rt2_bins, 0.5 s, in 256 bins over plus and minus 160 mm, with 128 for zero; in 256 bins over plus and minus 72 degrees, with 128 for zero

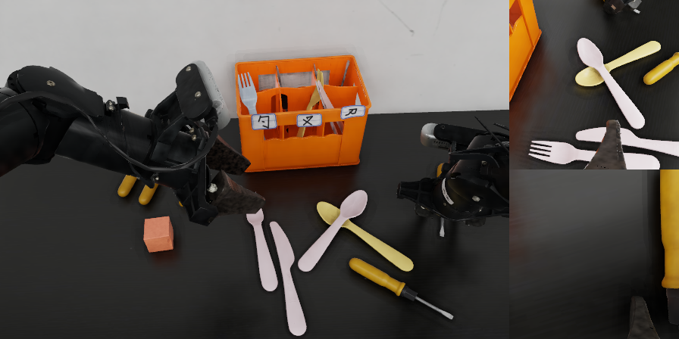R 408 -223 13, 42 -15 -89, -29 -96 2, 37. L 337 62 175, 15 -74 -65, -97 -25 6, 56. Camera 22 38 557, 66 2 -75, -1 -100 -4

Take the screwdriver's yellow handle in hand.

0 128 128 128 128 128 128 255 128 128 128 128 128 128 112
